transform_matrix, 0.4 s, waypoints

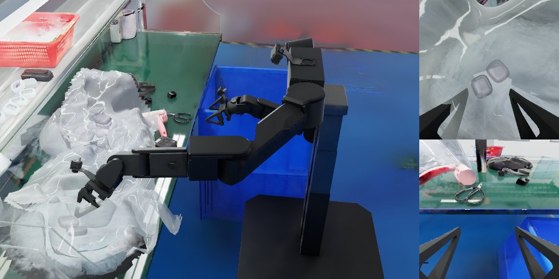R 368 -227 4, 92 0 -39, 1 -100 1, 99. L 598 625 186, 57 39 -72, 6 -90 -44, 75. Camera 103 1563 1107, 12 -82 -56, -99 -15 0
right matrix: 0.386 0.005 0.923 0.368 0.015 -1.000 0.000 -0.227 0.922 0.014 -0.386 0.004; gripper: 0.099
left matrix: 0.819 0.060 0.570 0.598 -0.206 -0.897 0.390 0.625 0.535 -0.437 -0.723 0.186; gripper: 0.075

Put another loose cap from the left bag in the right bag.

right matrix: 0.387 0.005 0.922 0.368 0.015 -1.000 0.000 -0.227 0.922 0.014 -0.387 0.004; gripper: 0.100
left matrix: 0.836 0.092 0.541 0.601 -0.169 -0.895 0.413 0.657 0.522 -0.436 -0.733 0.152; gripper: 0.070
